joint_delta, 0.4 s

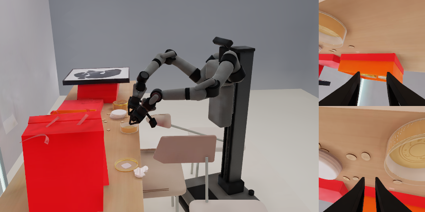R joints 52 168 73 -92 2 -25 -63, 552 -146 87, 30 -29 -91, 28 94 -21, 14. L joints -58 30 -48 -72 -121 -44 19, 599 94 132, 44 -51 -74, 62 77 -16, 35. Camera 992 1643 804, -32 -88 -34, -94 34 0

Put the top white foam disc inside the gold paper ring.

R477485468467328395590502 L500500500500500500500502
